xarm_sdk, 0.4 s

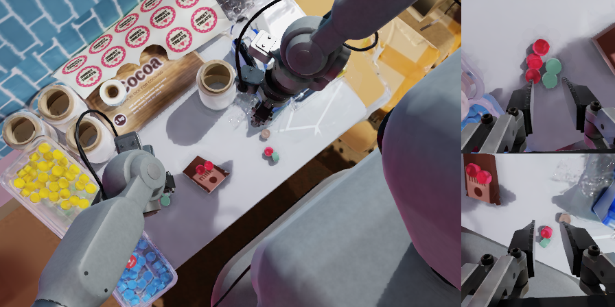R 274 -66 123, -1 26 -97, 36 -90 -25, 26. L 291 185 64, 0 -1 -100, -38 -92 1, 27. Camera 101 143 1280, 13 -10 -99, -62 -78 0
right.set_servo_cartesian([273.9, -65.6, 123.2, -165.6, -4.9, 20.6])
right.set_gripper_position(220)
left.set_servo_cartesian([291.0, 184.8, 64.3, 179.6, -0.1, -22.6])
left.set_gripper_position(228)

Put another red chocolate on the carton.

right.set_servo_cartesian([268.2, -76.5, 133.2, -162.7, -5.3, 16.4])
right.set_gripper_position(227)
left.set_servo_cartesian([293.5, 188.5, 63.3, 180.0, 0.0, -22.9])
left.set_gripper_position(219)
